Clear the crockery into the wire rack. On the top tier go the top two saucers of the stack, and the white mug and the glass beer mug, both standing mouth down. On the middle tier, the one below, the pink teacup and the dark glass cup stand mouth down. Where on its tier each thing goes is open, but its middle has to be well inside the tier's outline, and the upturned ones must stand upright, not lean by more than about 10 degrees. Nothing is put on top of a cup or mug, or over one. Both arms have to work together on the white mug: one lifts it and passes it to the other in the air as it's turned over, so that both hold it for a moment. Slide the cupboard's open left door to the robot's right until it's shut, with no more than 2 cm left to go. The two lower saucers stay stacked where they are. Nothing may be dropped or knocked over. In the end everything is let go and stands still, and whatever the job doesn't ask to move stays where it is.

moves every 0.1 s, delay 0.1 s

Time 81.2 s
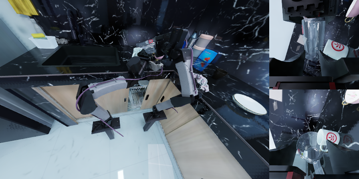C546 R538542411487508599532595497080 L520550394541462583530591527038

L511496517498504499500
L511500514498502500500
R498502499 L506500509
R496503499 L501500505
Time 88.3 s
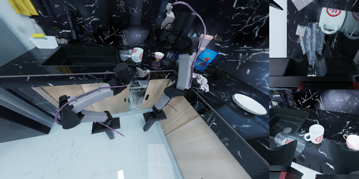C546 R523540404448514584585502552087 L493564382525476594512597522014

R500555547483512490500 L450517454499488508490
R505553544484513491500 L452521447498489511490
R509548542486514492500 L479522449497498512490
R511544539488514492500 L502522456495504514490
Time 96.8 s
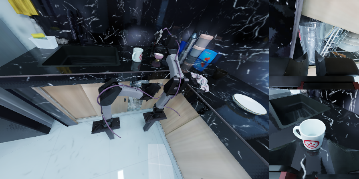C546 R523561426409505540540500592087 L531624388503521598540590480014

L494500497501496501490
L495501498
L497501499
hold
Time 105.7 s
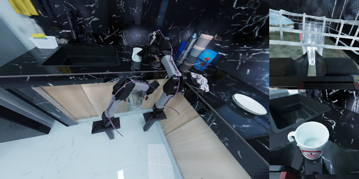C546 R513565430409505542542500591087 L529632410472538588408514464014

L499503500
L499503500
L500503500
hold
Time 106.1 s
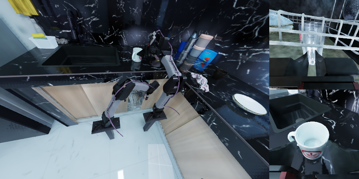C546 R513565430409505542542500591087 L529632410471537588408514464014

hold
R500500499500499500460 L500501501500500500516
R500500499500499500460 L500501501500500500516
R500500499500499500460 L501503501499501500514
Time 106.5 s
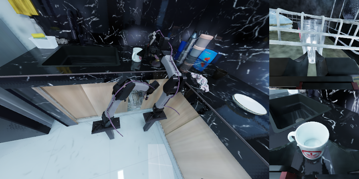C546 R513565430409505542542500591086 L528631410470535589408515463022

R499500499500499500460 L505508501496503499500
R499500499500499500460 L506509501495504498500
L506509501495504498500
R500501498499499500490 L506508501496503498500
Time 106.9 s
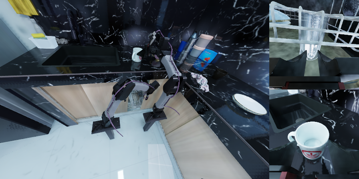C546 R513565430409505542542500591086 L528630410469534589409515463029

R500502498498499500490 L504506501497502498500
R501495496496499504490 L504502496499501497500
R502488494494499507490 L505498491
R509476491494500513490 L506494486501499496500
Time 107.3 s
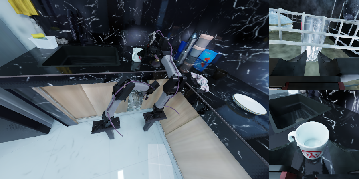C546 R513565431409504542542502591086 L528632409471537588408514463029

R517464487495501518490 L509489482503499494500
R526454475497506524490 L509485476502500491500
R530447461498509528490 L506484472500500491500
R527451446498514530490 L491485466494501486500
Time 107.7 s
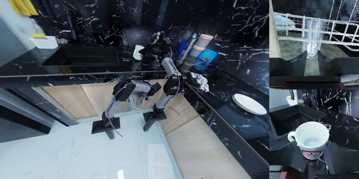C546 R520560432413487547545511588086 L530632402471541587407511464029

R525457441499518531490 L479485463488502480500
R520472444499519533490 L469486459484502476500
R519481452501521534490 L468492456481503476500
R514489456502519535490 L476496455480504475500
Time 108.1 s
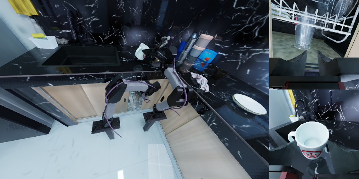C546 R524556415427465559554524581086 L521624390483556581410524464029

R514490459505518535490 L482495456479504475500
R512486457509515534490 L487490459480504474500
R511484455511512533490 L489486462480504473500
R509480456511507529490 L490481468481503472500
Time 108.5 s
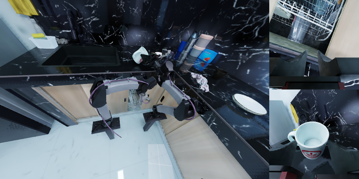C546 R520559400445442560551533579086 L514618377503573569417540461029

R509480458510504525490 L491475473482503472500
R512479471507504518490 L492466480484501470500
R515480481505503513490 L492460483485501469500
R517481488504504509490 L492457486486501468500
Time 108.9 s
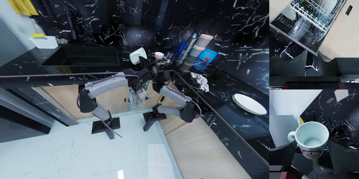C546 R518558392455431556546536581086 L508607370525578557431556454029

R516481488505502508490 L492456488486501468500
R513482487505501507490 L492455489487501468500
R512482486505500506490 L494454489487502468500
R512483487504500506490 L494453489488502468500
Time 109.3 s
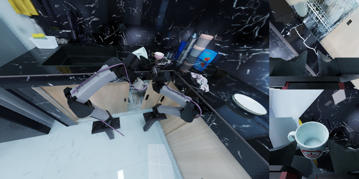C546 R519557392457430557547536581086 L503593369545573552450568447029

R511484487504500506490 L495452490489502468500
R510485488504500505490 L496451490490502467500
R507488491503500504490 L497451490490502467500
R504493495 L498453491489502467505
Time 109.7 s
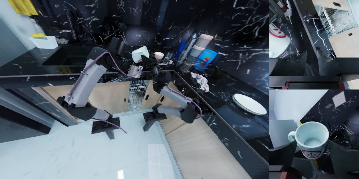C546 R522554389460426555546536581086 L495574369566555551482578440029

R501496498 L499455493488502467505
R500497499 L499458497486501467500
R500497499 L498460499485501467500
R500497499 L503465508486500470500
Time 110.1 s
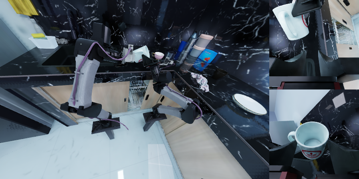C546 R522554389461426555546536581086 L491560370576538553508576435034

R500497499 L508468516488500474500
R500497499 L518480519493502483500
R500497499 L525492520497503491500
R501497499 L519502513497502495500
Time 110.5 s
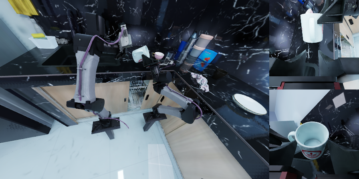C546 R522554389461426555545536582086 L495548375583518552525571434034

R501498500 L509510511494500498500
R501497499 L502511508494498499500
R501498500 L502508506496499500500
R500498500 L502508506496499500500
